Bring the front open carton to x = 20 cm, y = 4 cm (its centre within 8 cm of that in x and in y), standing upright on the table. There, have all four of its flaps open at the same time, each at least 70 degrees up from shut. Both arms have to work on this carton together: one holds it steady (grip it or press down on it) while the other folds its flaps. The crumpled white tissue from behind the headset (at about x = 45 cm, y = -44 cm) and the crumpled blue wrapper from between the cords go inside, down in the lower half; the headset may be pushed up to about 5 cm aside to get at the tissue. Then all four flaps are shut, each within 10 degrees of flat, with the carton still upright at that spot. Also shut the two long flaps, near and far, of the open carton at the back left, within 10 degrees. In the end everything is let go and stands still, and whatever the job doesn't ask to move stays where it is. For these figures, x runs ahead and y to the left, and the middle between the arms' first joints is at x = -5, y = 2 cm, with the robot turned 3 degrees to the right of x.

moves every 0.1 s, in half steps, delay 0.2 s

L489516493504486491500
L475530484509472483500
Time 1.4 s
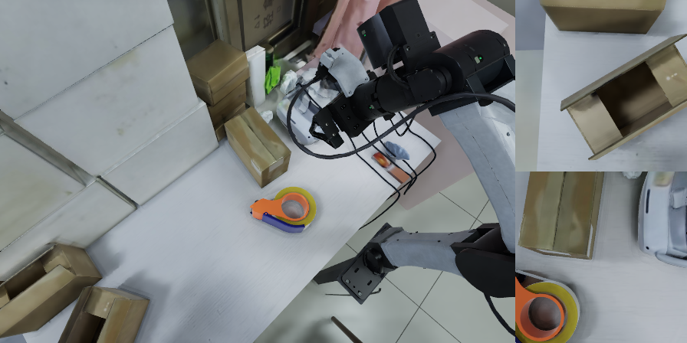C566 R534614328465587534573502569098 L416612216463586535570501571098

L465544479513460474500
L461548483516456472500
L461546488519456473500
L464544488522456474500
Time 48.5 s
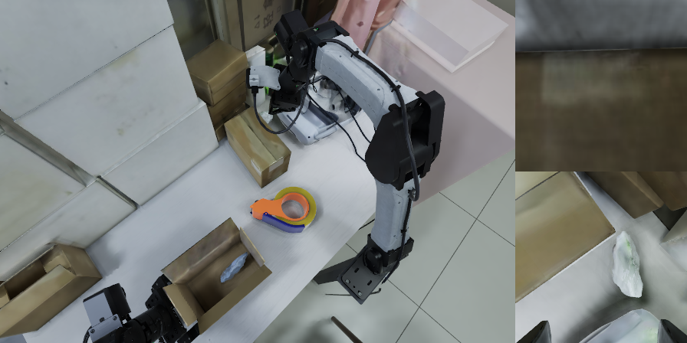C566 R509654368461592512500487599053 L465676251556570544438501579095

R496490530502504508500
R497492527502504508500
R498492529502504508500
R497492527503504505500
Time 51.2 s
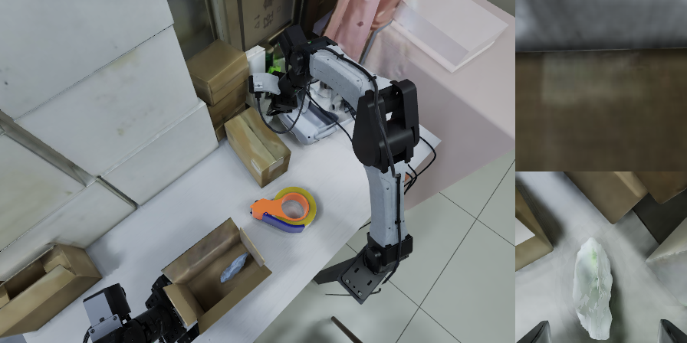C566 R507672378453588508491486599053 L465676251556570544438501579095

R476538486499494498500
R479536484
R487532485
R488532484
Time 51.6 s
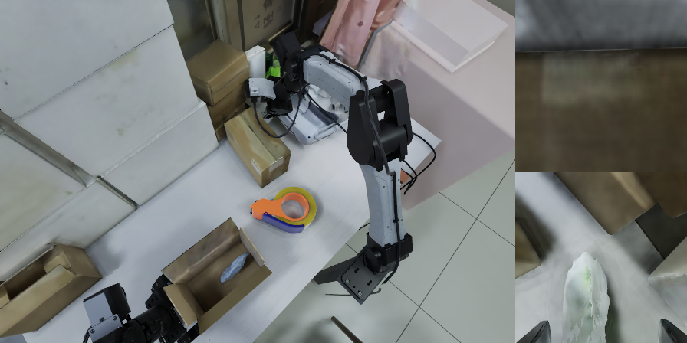C566 R504677379452587508489485598053 L465676251556570544438501579095

R490532483
R489534481495496496500
R487536482495496496500
R489536481495498496500
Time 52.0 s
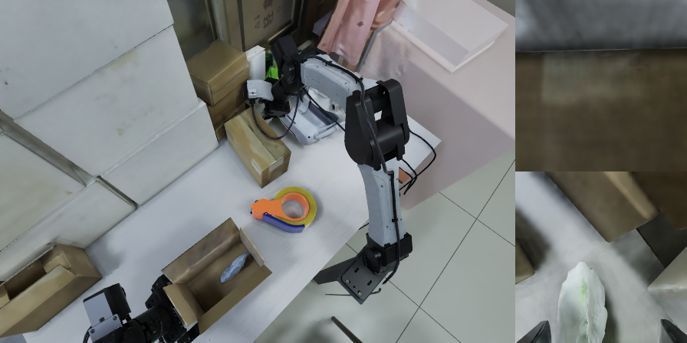C566 R503678380452587508489484598053 L465676251556570544438501579095

R492530482495498496500
R497524483495498496500
R499522482495498496500
R499522482495498496500
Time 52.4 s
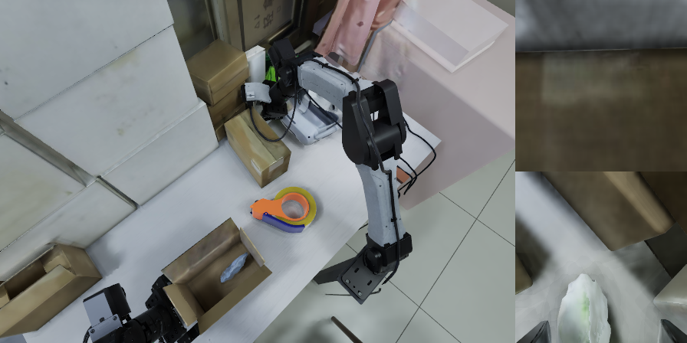C566 R501680379451587508489485598053 L465676251556570544438501579095

R499522482495498496500
R499522482495498496500
R501522481494498494500
R505518484494498494500
R507512492495500496500
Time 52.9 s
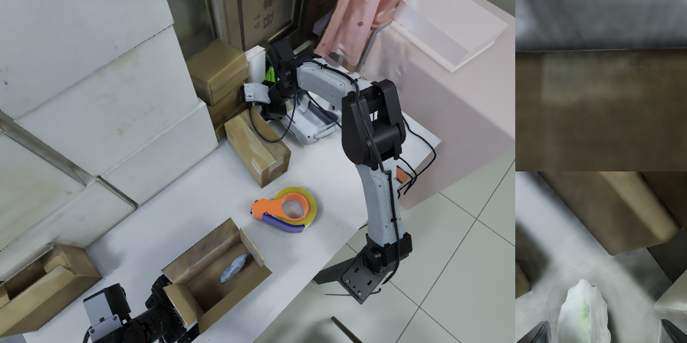C566 R500681378451587507487485598053 L465676251556570544438501579095

R508506498
R509504500
R508504498
R506504499
R505502497
R503502498
R503502498
R503502498
R504502500
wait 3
R503500501499500498495
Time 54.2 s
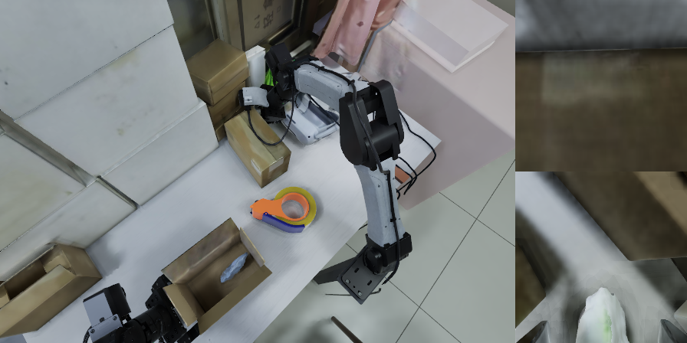C566 R500683377452588506487486598053 L465676251556570544438501579095

R503500501500500500495
R501500502500500500492
R501500502502500499492
R499498503500500500492
R499498503501500502492
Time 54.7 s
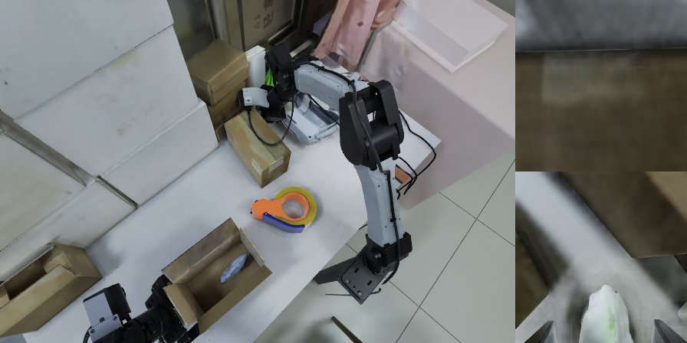C566 R500683377453588506487487598043 L465676251556570544438501579095

R499498503501500502492
R499498503501500502492
R498498504501500502492
R498498504501500502492
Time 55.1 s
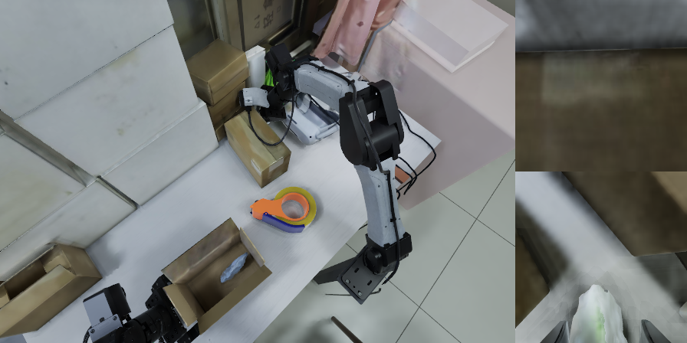C566 R500683377453588505487487598032 L465676251556570544438501579095

R497498502501500502492
R498498504501500502492
R498498504501500502492
R498496504501500502492
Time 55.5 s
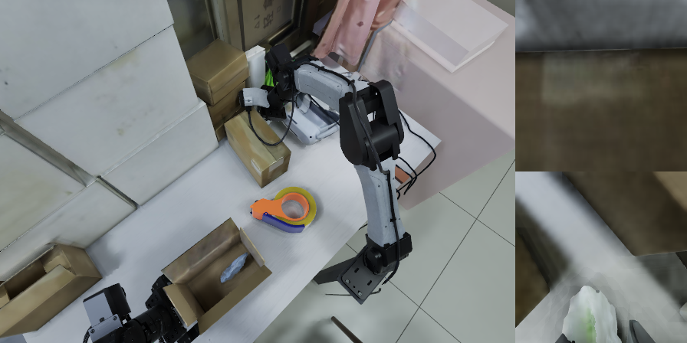C566 R500683377453588505487487598021 L465676251556570544438501579095

R497496502501500502492
R498498501501500502492
R498498501501500502495
R498498501501500502506
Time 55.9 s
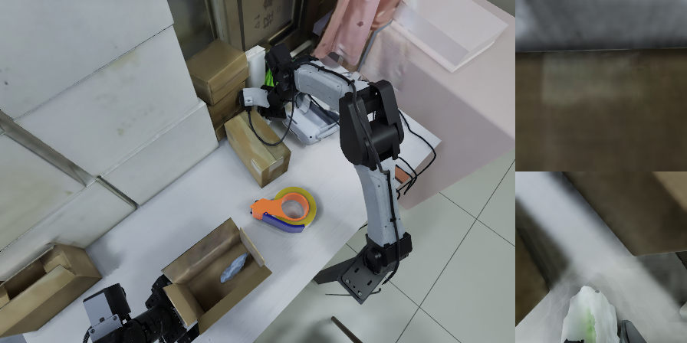C566 R500683377453588505487487598017 L465676251556570544438501579095

R512470500
R524444498
R535408494
R547374489
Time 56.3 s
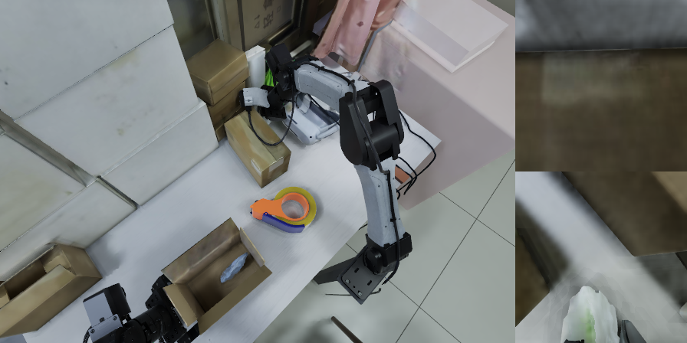C566 R501683377452588504487488598017 L465676251556570544438501579095

R550334487507500501500
R530354492511498503500
R520346482511496503500
R514362455507500501500
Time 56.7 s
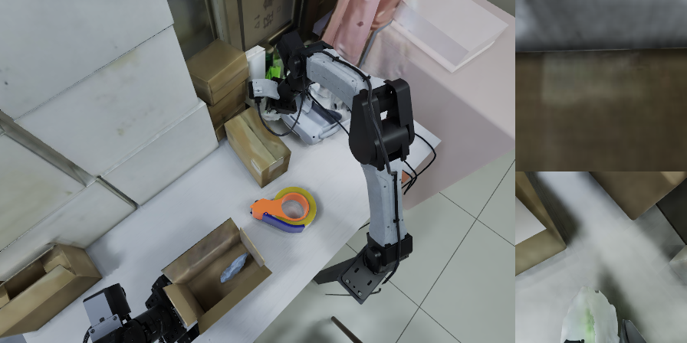C566 R509669377453588504489490599017 L465676251556570543438501579095

R512362431503504498500
R501378412503512498500
R490402405502518499500
R476434394499522498500
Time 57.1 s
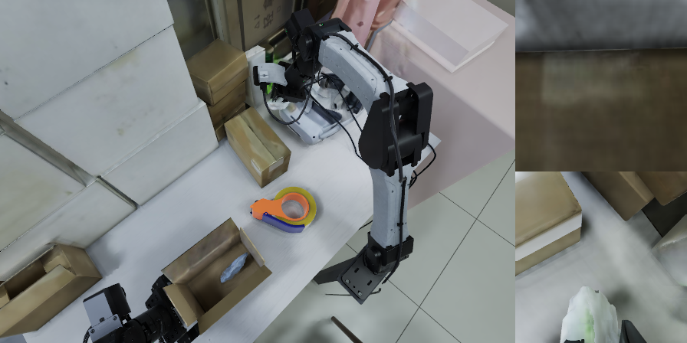C566 R512653371454589506491489599017 L465676251556570543438501579095

R476458426499518498500
R478462437500520500500
R478458437503524501500
R477454419503526501500
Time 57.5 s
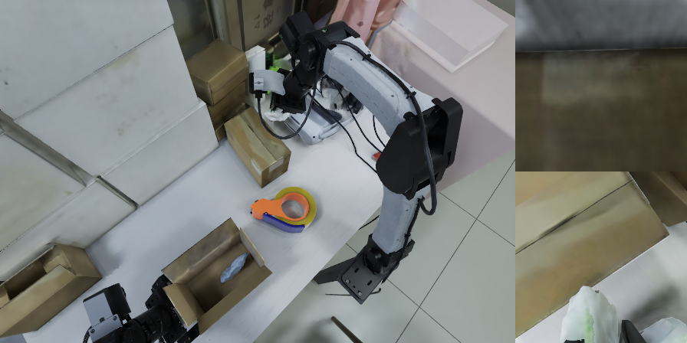C566 R509649357458590505498494600017 L465676251556570543438501579095

R473448432506520503500
R473446437509522504500
R476452438506526503500
R476458422504528500500
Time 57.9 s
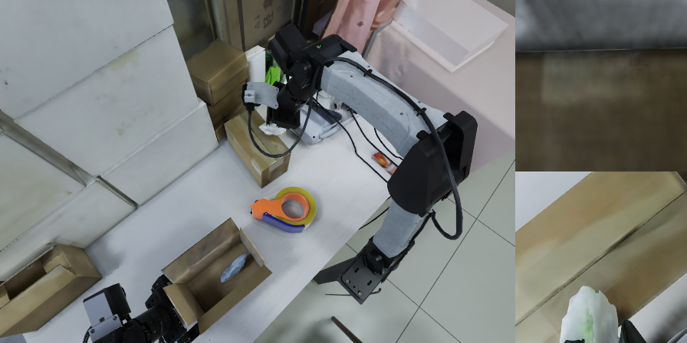C566 R506646345461592506508497600017 L465676251556570543438501579095

R477456435506522503500
R480458436505524504500
R482460432504528502500
R477462419504530502500
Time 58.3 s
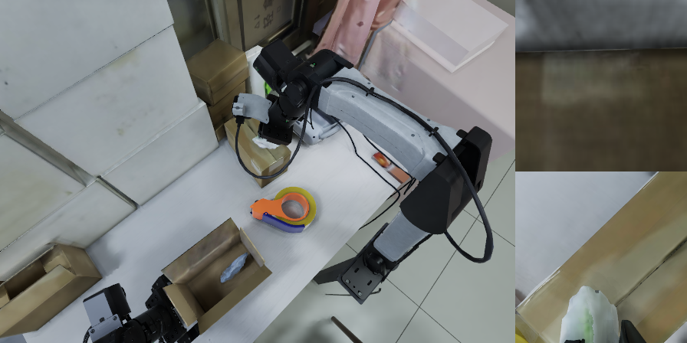C566 R502644334464593508517498599017 L465676251556570543438501579095

R479464431504522502500
R483466434503526505500
R483468434500528504500
R478468421500530504500
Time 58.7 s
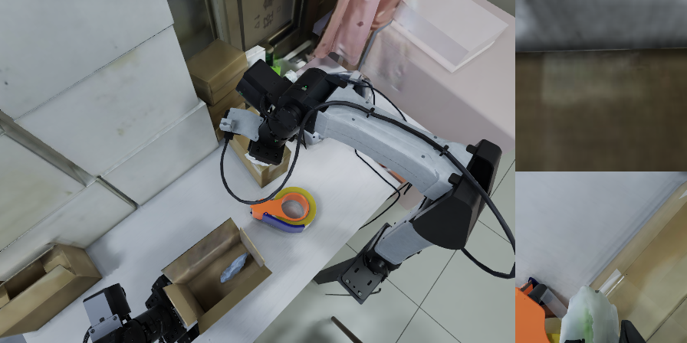C566 R498642322467594510526499597017 L465676251556570543438501579095

R480468433501524506500
R480468436502526508500
R480468436502530508500
R473470424502530508500
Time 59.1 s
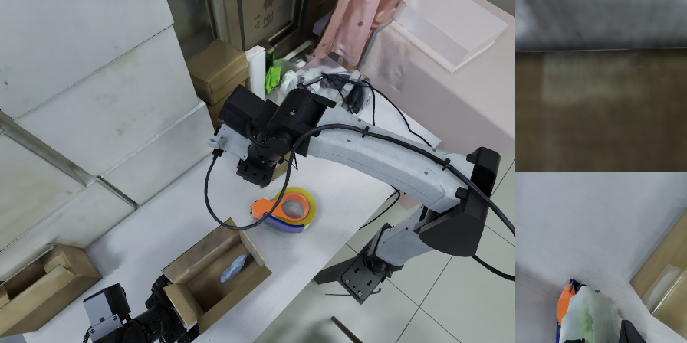C566 R494642311470595510535501594017 L465676251556570543438501579095

R478468437503524510500
R476468442501526511500
R472468442501530511500
R462468429501530511500
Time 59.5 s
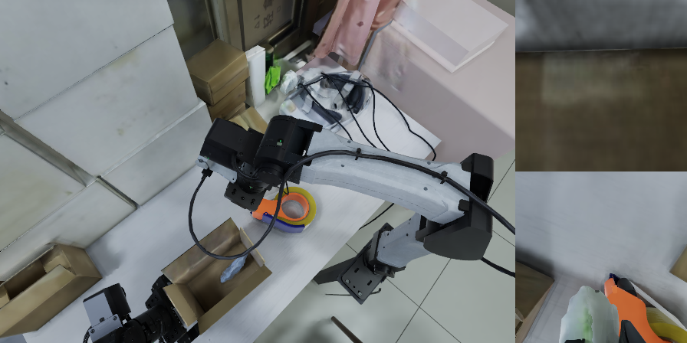C566 R491643299473596511544502590017 L465676251556570543438501579095

R464470440501524511500
R466476444500528509500
R467478443500530509500
R460476430500530509500
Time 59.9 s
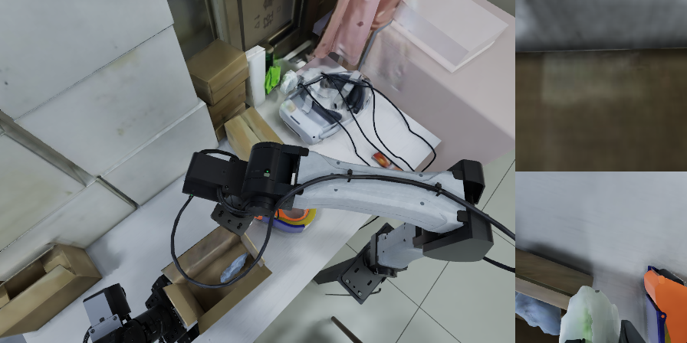C566 R486642288474596511553504585017 L465676251556570543438501579095

R466476441500524509500
R467476443500526509500
R468478440500528509500
R465476430500528509500
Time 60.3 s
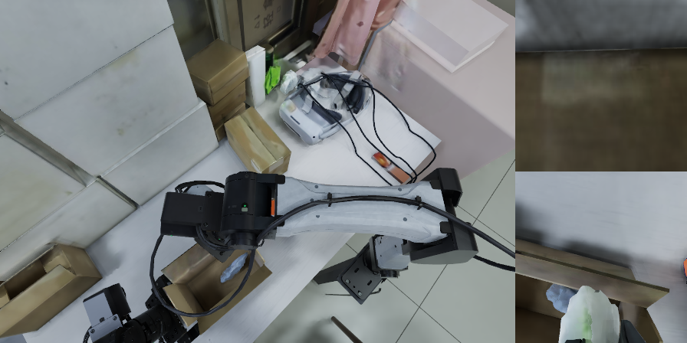C566 R481642278476596512562505579016 L465676251556570543438501579095

R470478439500524509500
R477478451500524509500
R480478461500522509500
R481476462502520508500
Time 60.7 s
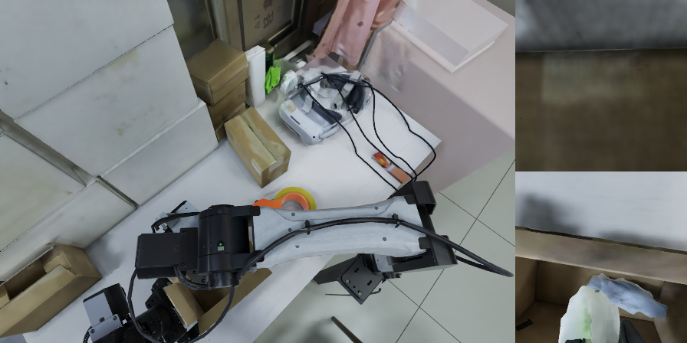C566 R476642268477597512568507573016 L465676251556570543438501579095

R482478464502516508500
R486478471503514510500
R490478478503510510500
R489478481505508509500
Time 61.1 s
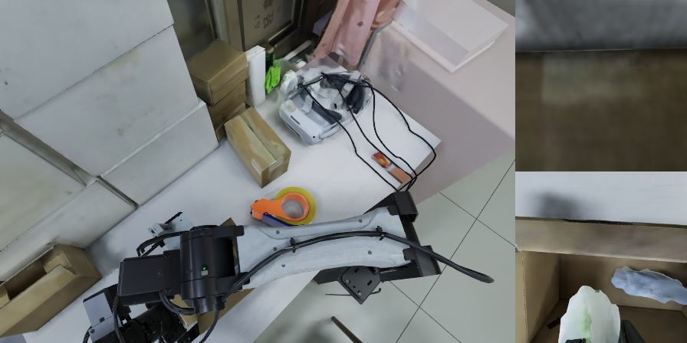C566 R473642261478597512574508566016 L465676251556570543438501579095

R486476480505508509500
R486478480505506509500
R491480480504506507500
R494478485505504509500
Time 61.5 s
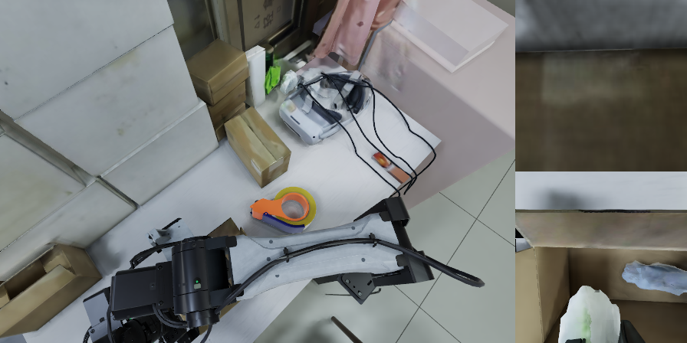C566 R471642259478597513577509564016 L465676251556570543438501579095

R494478490505504509500
R494478494505502509500
R494478497505502509500
R494478497505500509500
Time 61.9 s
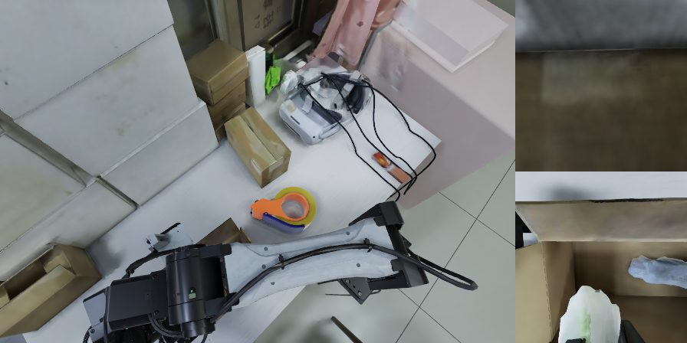C566 R471642257479597513578509562016 L465676251556570543438501579095

R495478496505500509500
R495480496505500509500
R499484498504500507500
R498486501
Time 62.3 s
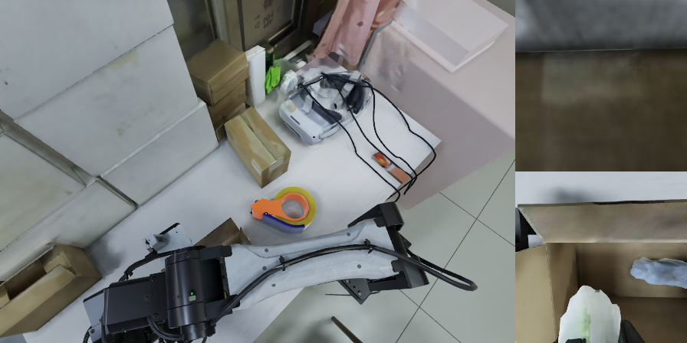C566 R470641256478596514578509562016 L465676251556570543438501579095

R499488503
R498488501
R500490500
R500490500
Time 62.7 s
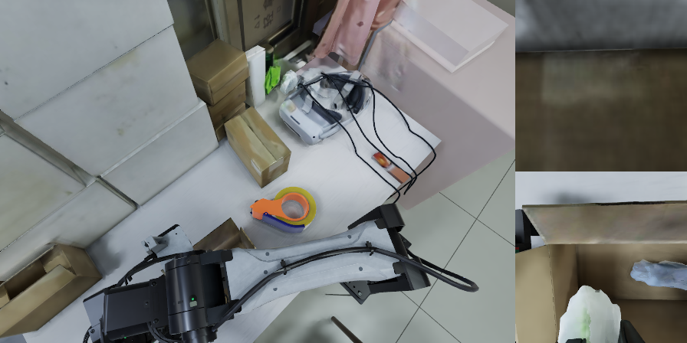C566 R470641256477596516578508562016 L465676251556570543438501579095

R502490499
R502492499
R502496499
hold
hold
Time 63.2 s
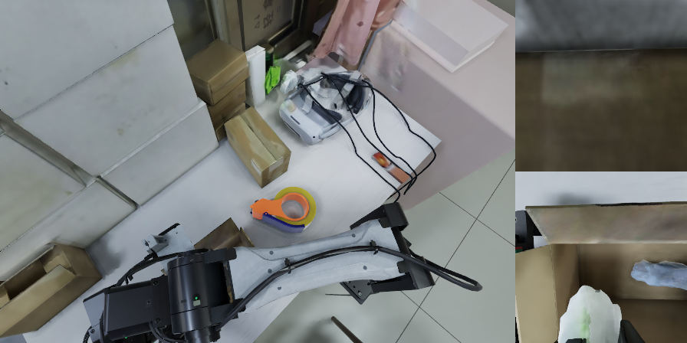C566 R471640257476596516578510562016 L465676251556570543438501579095

hold
R500532500
R500562500
R500590500
R494570497
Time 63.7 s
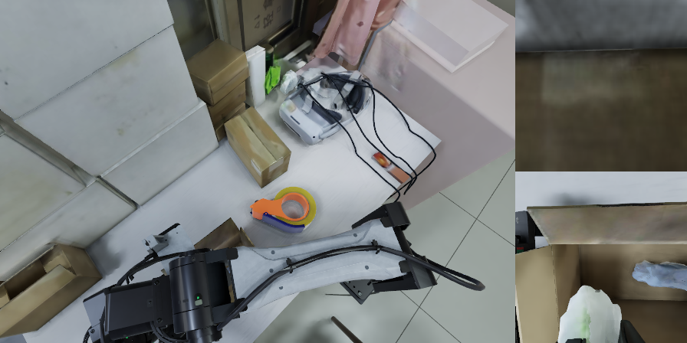C566 R471641257476596516578510562016 L465676251556570543438501579095

R484566495
R482568496497500506500
R489574497
R492574498
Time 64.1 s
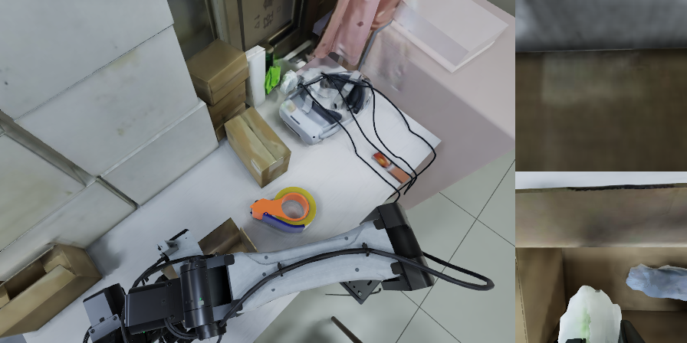C566 R472654257477596516578508562016 L465676251556570543439501579095

R489564497
R489558497
R492550498
R493542499
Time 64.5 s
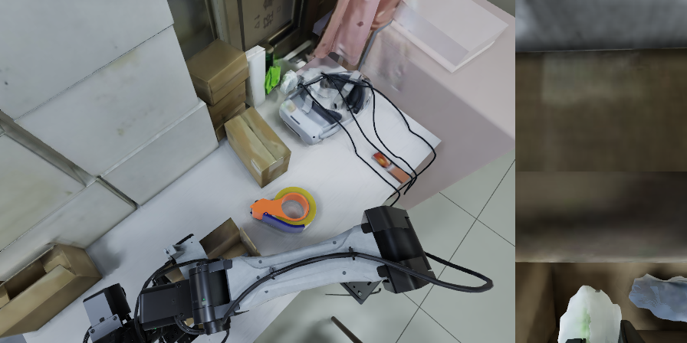C566 R472664257477596516578508562016 L465676251556570543439501579095

R497540499
R500538500
R502540499
R503540501
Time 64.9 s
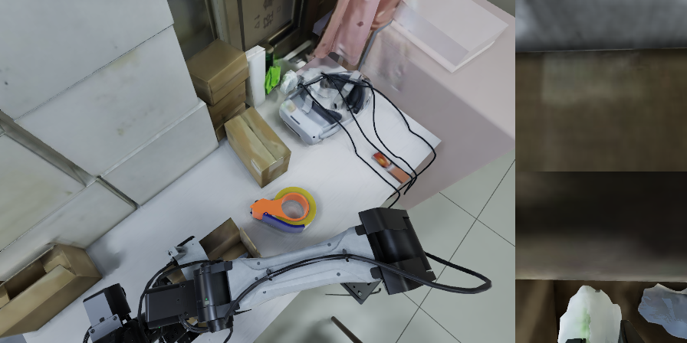C566 R471668257475596515578511562016 L465676251556570543439501579095

R504542500
R505544502
R507540501501500493500
R507536501501500493500
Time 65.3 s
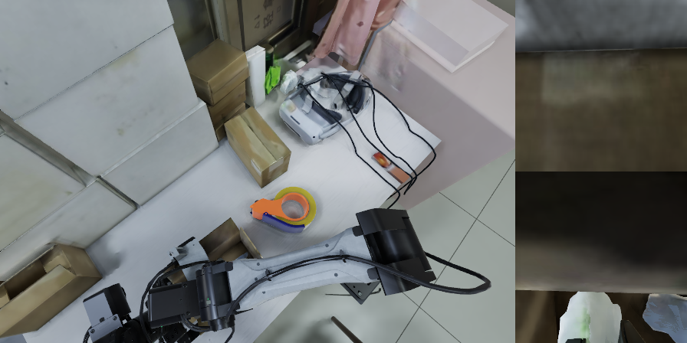C566 R470670256473595515578512562016 L465676251556570543439501579095

R507534501501500493500
R508534502501500493500
R510534501500500491500
R511532503500500491500
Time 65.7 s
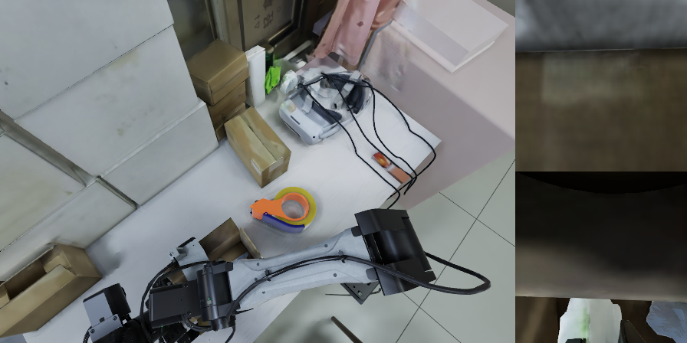C566 R470670256472595515578513562016 L465676251556570543439501579095

R510530501500500491500
R510528501500500491500
R507520501499500494500
R504506500
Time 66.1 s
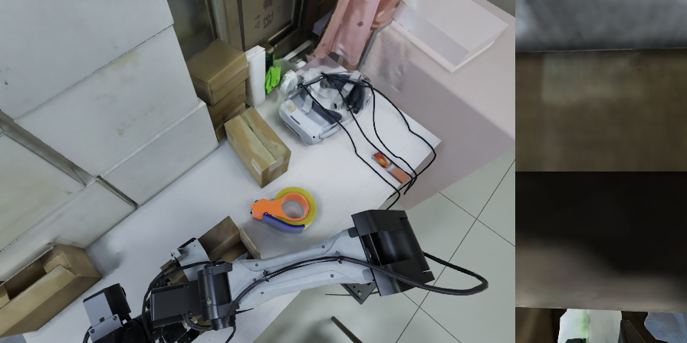C566 R471674257475596516578510562016 L465676251556570543439501579095

hold
R497494499
R497494499
R497494499
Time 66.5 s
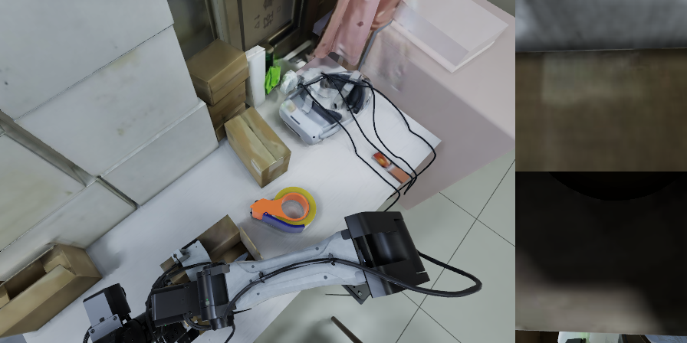C566 R471675256477596515578509562016 L465676251556570543439501579095

R497494499
R497494499
R498494501
R497494499
R497494499
R497494499501498502517
R498494501501500502517
R498494501501500502510
R498496501
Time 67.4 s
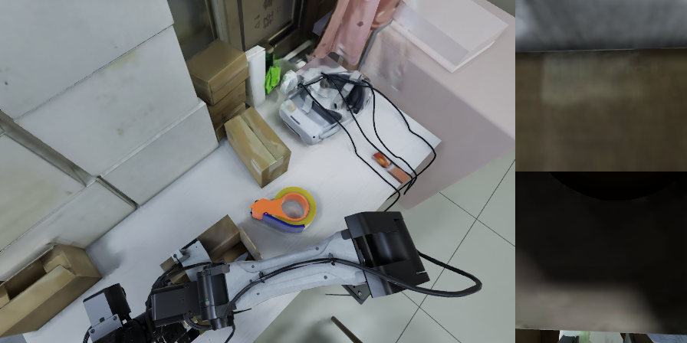C566 R471675256477596515578509562027 L465676251556570543439501579095

R498494501
R498496501
R498460501
R498424501
R497392499
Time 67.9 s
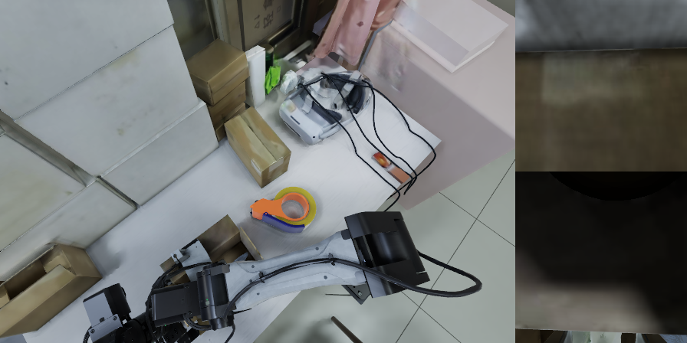C566 R471675256476596515578510562032 L465676251556570543439501579095

R503380501
R514380492503500498495
R521388484507500496495
R505418468506502499492
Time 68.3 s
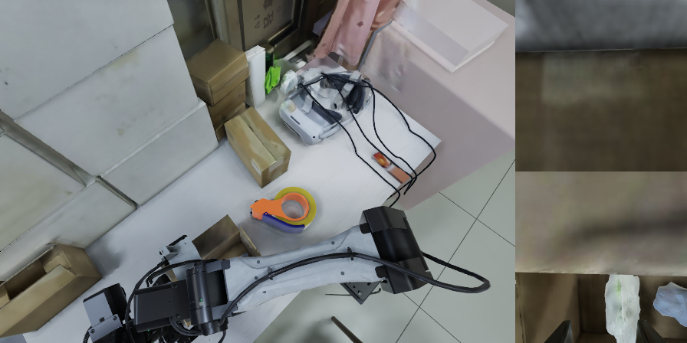C566 R467656255471595514577515562030 L465676251556570543439501579095

R491452459505502502492
R480490465506504499492
R476518474504504495492
R474524478503504498492
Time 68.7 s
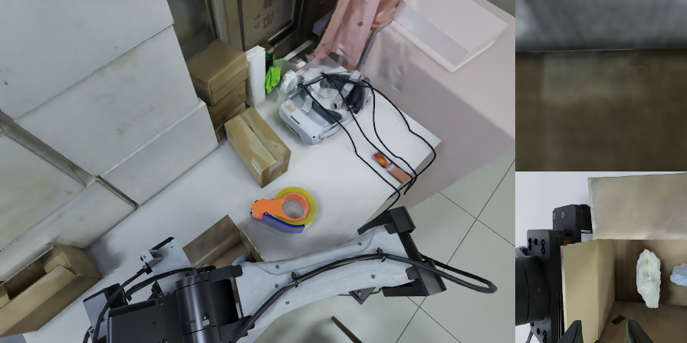C566 R465640250465593513576520562021 L465676251556570543439501579095

R473518481503504501493
R475514480502502503494
R476512482502502503495
R478516485503502501495
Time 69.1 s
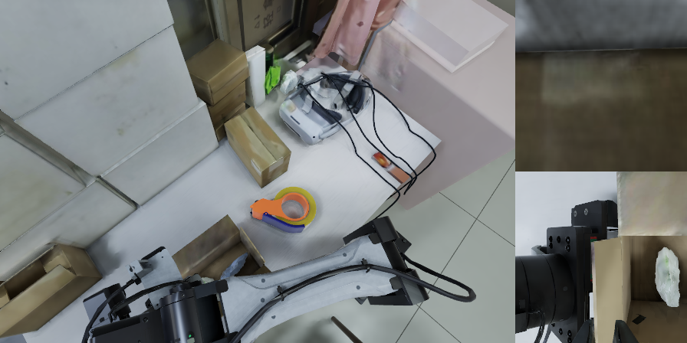C566 R461640246463592513576522561008 L465676251556570543439501579095

R473516485504502502495
R476516486
R480518486503502501500
R483518487
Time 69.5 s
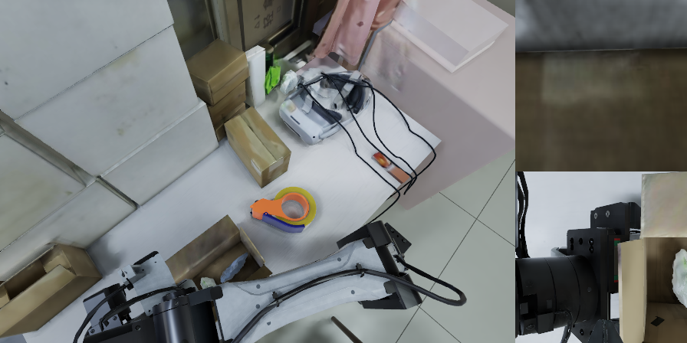C566 R459640244461591513576524561000 L465676251556570543439501579095

R488520491
R489520493503500498506
R493522495
R493522495
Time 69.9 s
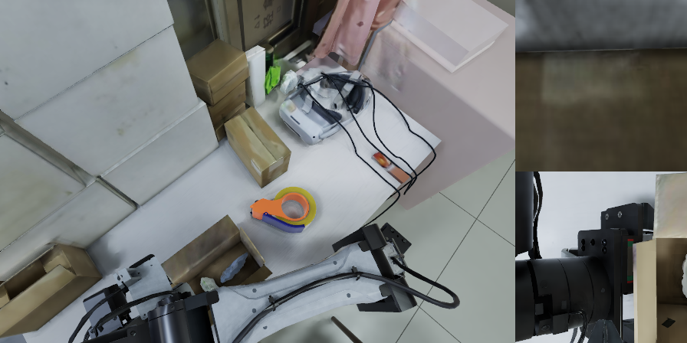C566 R457639243460591512576525560000 L465676251556570543439501579095

R493522495
R493522495
R493518495
R494510497
R496500500
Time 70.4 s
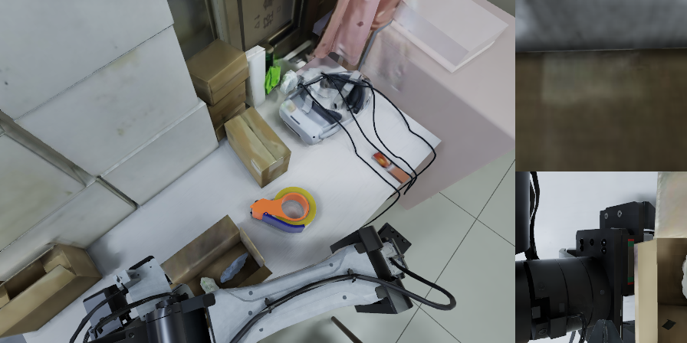C566 R457642243462591513576523561000 L465676251556570543439501579095

R498496501
R498496501
R500496500
hold
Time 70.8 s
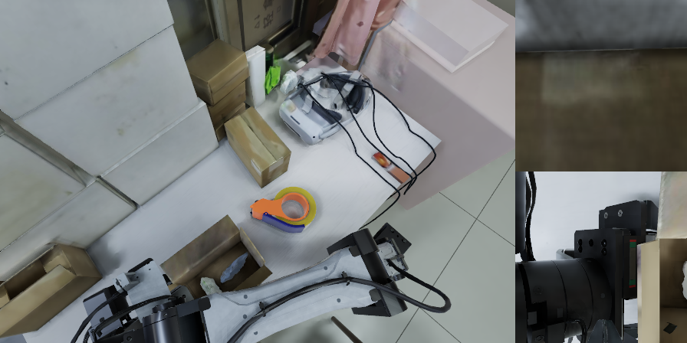C566 R456642242462591514576523561000 L465676251556570543439501579095

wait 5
R499514498490500506500
R498532497481498511500
R498544497471496514500
R485532490462494522500
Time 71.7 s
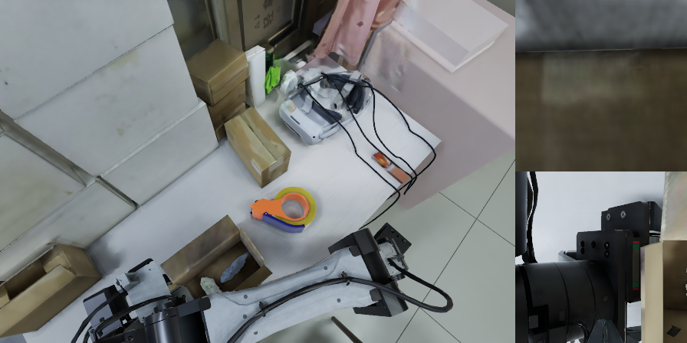C566 R458646242462592513576523561000 L465676251556570543439501579095

R473518490467496523500
R472512488477496520500
R482500489485494513500
R491496496490496510500
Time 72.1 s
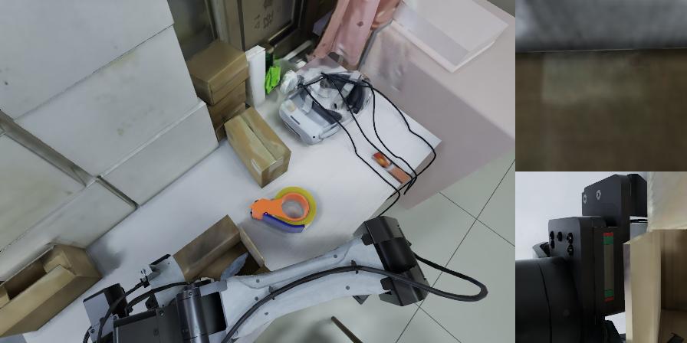C566 R458654243458591502575534557000 L465676251556570543439501579095

R506492506491494508500
R521490516490494506500
R529492523492494502500
R535496529496496498500
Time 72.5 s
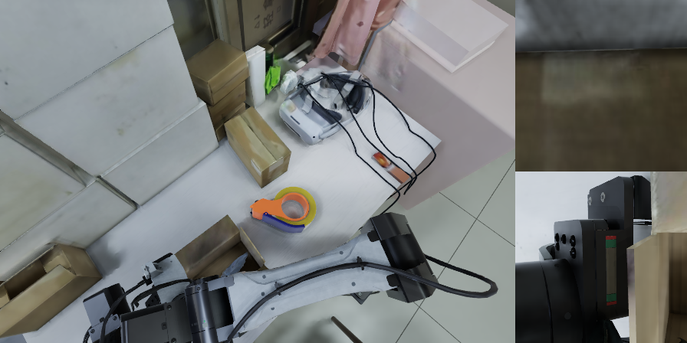C566 R459653243454589500573538557000 L465676251556570543439501579095

R535506529502496495500
R536518528502496492500
R537526529504496491500
R537532529505496488500
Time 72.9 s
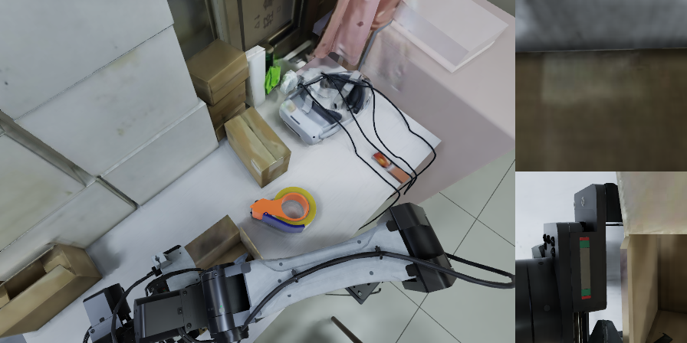C566 R462652246453588499573540556000 L465676251556570543439501579095

R536538528506496487500
R534542524506496487500
R532546523506496487500
R529548523507496484500
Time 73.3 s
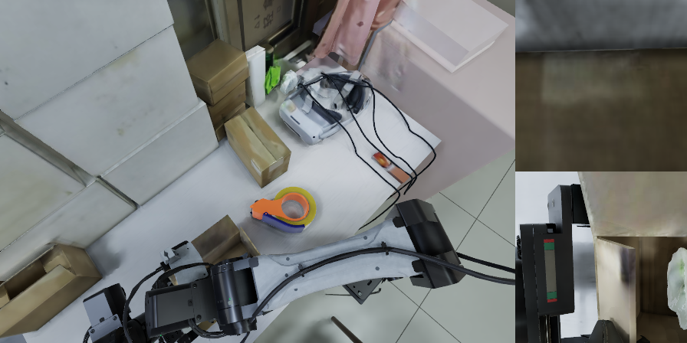C566 R465655248453588500572539557000 L465676251556570543439501579095

R529544523507498484500
R528542521505498485500
R528538521505498484500
R527532519505498484500
